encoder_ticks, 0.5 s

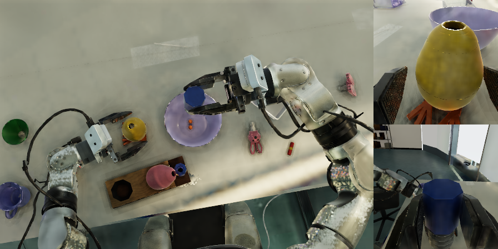R joints -73 -59 46 15 78 6 66, 306 -20 268, -6 100 1, 100 5 3, 33. L joints -43 45 -51 52 -62 -33 -67, 322 106 43, 33 -92 -20, -94 -33 -2, 72. Camera 146 16 822, 21 -3 -98, -16 -99 0
1221,1382,2577,2215,2933,2117,2801,33,1561,2563,1466,2642,1341,1674,1282,72

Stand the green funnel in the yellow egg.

1221,1382,2577,2215,2933,2117,2801,0,1616,2696,1503,2572,1276,1723,1217,55
